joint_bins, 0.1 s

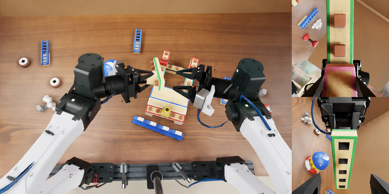R joints 4 67 38 10 -70 -75, 274 -73 272, 26 96 -12, 55 -5 83, 56. L joints -21 71 47 -1 48 -102, 283 10 270, 30 -92 -27, 57 -6 82, 31. Camera 61 29 780, 30 -1 -95, -2 -100 0

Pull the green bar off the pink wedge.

128 128 128 128 128 127 155 128 128 128 128 128 128 0
